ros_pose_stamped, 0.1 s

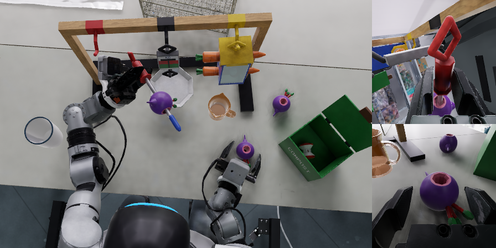R 257 -184 18, 89 -37 -27, -38 -93 2, 70. L 363 73 247, 38 -69 62, -28 55 78, 18. Camera 86 -43 927, 24 2 -97, 10 -100 0
right_pose: {position: {x: 0.2568, y: -0.1837, z: 0.0177}, orientation: {x: 0.784, y: -0.148, z: 0.590, w: 0.123}}
right_gripper: {position: 0.0697}
left_pose: {position: {x: 0.3629, y: 0.0726, z: 0.2471}, orientation: {x: 0.421, y: 0.114, z: 0.214, w: 0.874}}
left_gripper: {position: 0.0179}

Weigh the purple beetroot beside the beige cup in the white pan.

right_pose: {position: {x: 0.2588, y: -0.1846, z: 0.0164}, orientation: {x: 0.785, y: -0.150, z: 0.589, w: 0.120}}
right_gripper: {position: 0.0663}
left_gripper: {position: 0.0006}
